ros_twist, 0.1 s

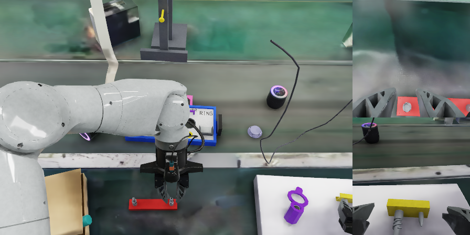R 274 -457 98, 86 -10 -50, -11 -99 1, 79. L 297 11 89, -50 -1 -87, -1 100 0, 20. Camera 0 11 855, 58 -1 -81, 0 -100 1

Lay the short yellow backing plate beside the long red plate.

right_twist: {linear: {x: 0.071, y: -0.003, z: -0.102}, angular: {x: 0.03, y: 0.01, z: 0.00}}
right_gripper: {position: 0.079}
left_twist: {linear: {x: 0.000, y: 0.000, z: 0.000}, angular: {x: 0.00, y: 0.00, z: 0.00}}
left_gripper: {position: 0.020}
